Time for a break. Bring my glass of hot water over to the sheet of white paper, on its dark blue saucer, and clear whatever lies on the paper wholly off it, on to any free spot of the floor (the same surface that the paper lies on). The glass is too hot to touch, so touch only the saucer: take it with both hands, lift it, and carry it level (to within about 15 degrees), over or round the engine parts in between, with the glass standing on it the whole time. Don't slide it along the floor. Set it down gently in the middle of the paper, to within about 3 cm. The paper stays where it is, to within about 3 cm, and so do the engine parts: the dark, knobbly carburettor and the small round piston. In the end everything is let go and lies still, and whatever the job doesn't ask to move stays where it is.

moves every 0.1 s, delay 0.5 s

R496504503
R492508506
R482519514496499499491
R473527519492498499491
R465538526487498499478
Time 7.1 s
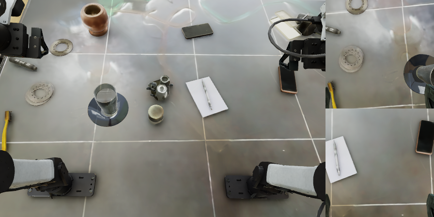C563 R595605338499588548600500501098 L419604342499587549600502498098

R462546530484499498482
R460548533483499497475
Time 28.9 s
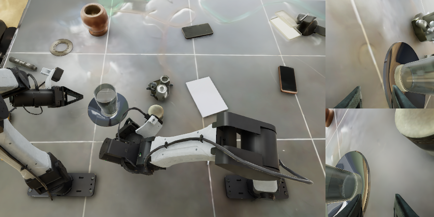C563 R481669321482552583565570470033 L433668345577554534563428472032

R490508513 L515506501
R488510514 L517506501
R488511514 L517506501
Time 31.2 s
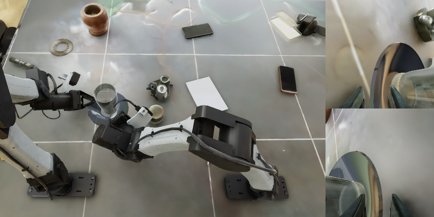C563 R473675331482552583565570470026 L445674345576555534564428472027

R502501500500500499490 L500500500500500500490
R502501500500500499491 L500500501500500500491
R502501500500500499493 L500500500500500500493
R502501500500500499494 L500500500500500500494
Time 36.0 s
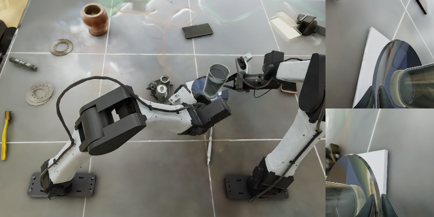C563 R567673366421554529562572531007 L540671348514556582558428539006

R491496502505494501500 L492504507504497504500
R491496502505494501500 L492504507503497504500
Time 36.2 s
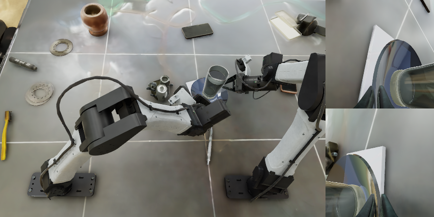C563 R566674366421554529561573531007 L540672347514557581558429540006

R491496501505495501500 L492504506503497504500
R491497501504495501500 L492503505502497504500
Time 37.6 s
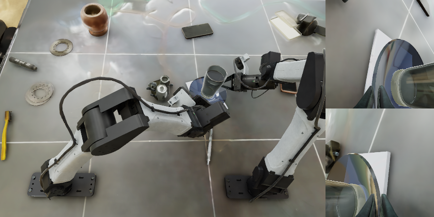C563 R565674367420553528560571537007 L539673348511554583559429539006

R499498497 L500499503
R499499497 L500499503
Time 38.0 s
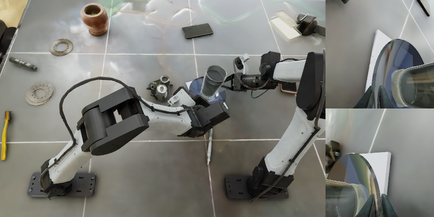C563 R565674367420552528560571538007 L539673348510555583560430539007

R499499497 L500499503
R499498498 L500499503
R499498498499500501519 L500499503500499499519
R499498498499500501519 L500499503500499499519
R502499501498502500511 L504498497500500497511
R509499506498504499500 L515495485500503495500
R510500506498505498500 L516495483500504495500
R508499505498504498500 L514496487500503495500
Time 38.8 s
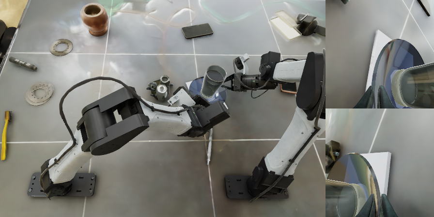C563 R564674367419552528559571539011 L538673349509555583560430539010

R510493505500504498500 L509486491500501494500
R512486506502503497500 L504476494500500494500
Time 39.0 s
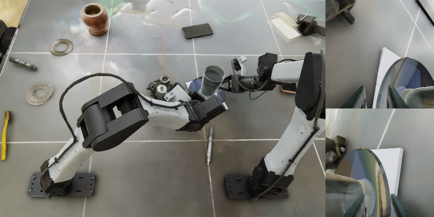C563 R562674365417550525556572541025 L534674353504555584560432541024

R517480503503502497500 L502471489501500494500
R521477502504501497500 L502465483501501494500
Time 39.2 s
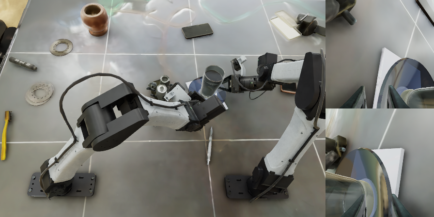C563 R562674365417550525556572541025 L535674352505554584561432541024

R527471502507500497500 L500460476501501495500
R530466502509499497500 L495460471501500496500
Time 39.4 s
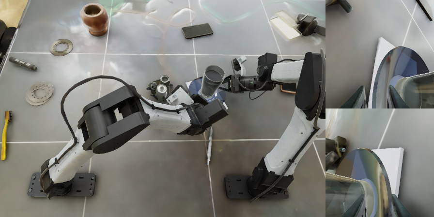C563 R562674365417550525556573539025 L537674350508554584560431539024

R530459503511498497500 L496452472502499494500
R528457503512497497500 L498448474502498493500
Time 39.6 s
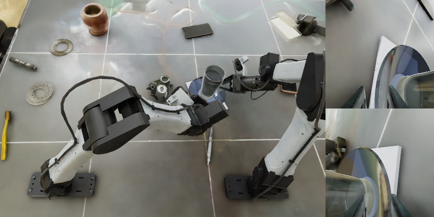C563 R563673364418551525557574536025 L537673349508555584560431540024

R523462503512497497500 L497453480502498494500
R520466504512497497500 L499456485502498493500
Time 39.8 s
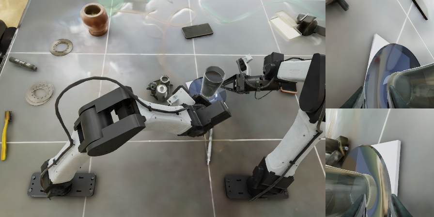C563 R566670362418552525557575532025 L538669346509554583559430539025

R514474505510497497500 L499464491502498493500
R510480505509498497500 L499471494502498494500
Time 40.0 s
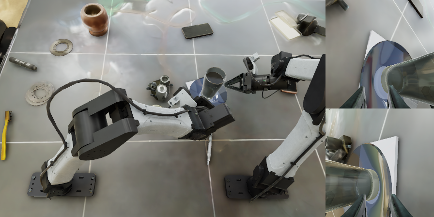C563 R571666361418552525558575531025 L538663341511555583559429539025

R506490505507498498500 L496491496501498499500
R505498505504499500500 L492507497500499503500
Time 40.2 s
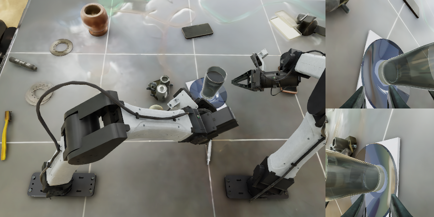C563 R575660360419552525558575532025 L538658336511555583560430539025

R505499506503499500500 L494506498
R504499506 L494506499
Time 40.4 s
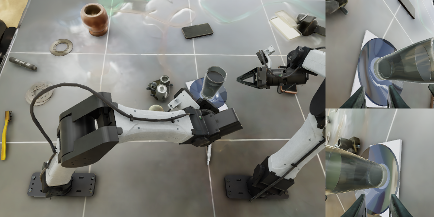C563 R578656360419552526558574534025 L538653334511554583559429539025

R504499506 L494506499
R503500505 L494506499
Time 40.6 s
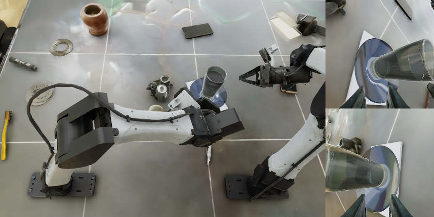C563 R579654360419552526558573536025 L538651333511554583558428539025

R503500505 L494506499
R503500505 L494506499
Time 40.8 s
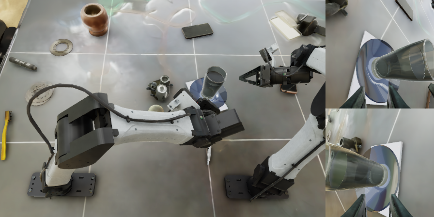C563 R579654360419552526558573537025 L537651333511554583558428539025

R503501504 L495505499
R502502502 L496503499
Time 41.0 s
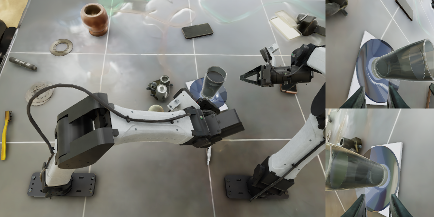C563 R579653360419552526558572537025 L537651333511554583558428539025

L498501499
hold
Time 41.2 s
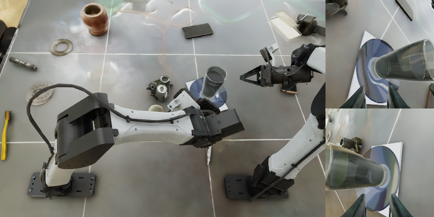C563 R579653360419552526558572538025 L537651333511554583558428539025

hold
hold
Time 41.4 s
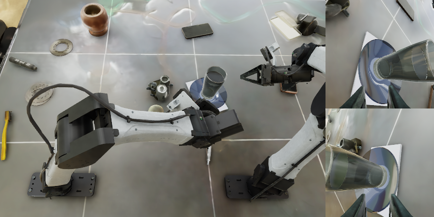C563 R580653361419552527558572538025 L537652333510554583558429539025

hold
hold
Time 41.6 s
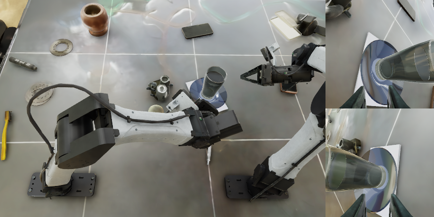C563 R580654361419551527558572538025 L536653333509554583559430539025

hold
hold
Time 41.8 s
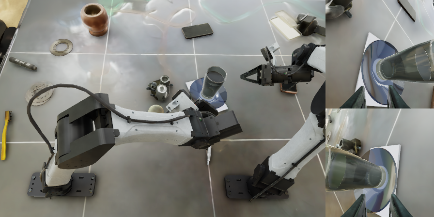C563 R580653361418551527558572539025 L536653333509554583559430539025

hold
hold
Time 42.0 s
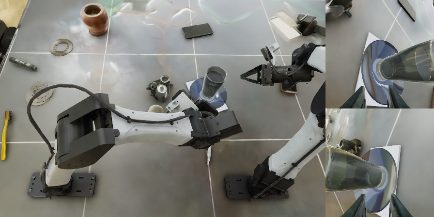C563 R580653361418551527558572539025 L536653332509554583559430539025

hold
hold
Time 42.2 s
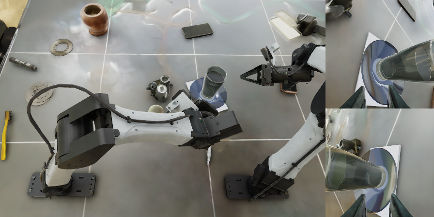C563 R580653361418551527558572539025 L536653332509554583559430539025

hold
hold
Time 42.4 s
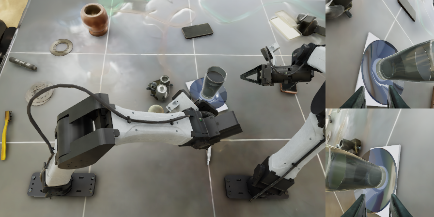C563 R580653361418551527558572539025 L536653332509554583559430539025

hold
hold
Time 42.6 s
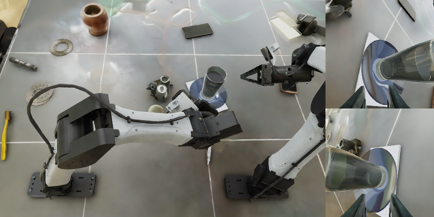C563 R580653361418551527558572539025 L536653332509554583559430539025

done
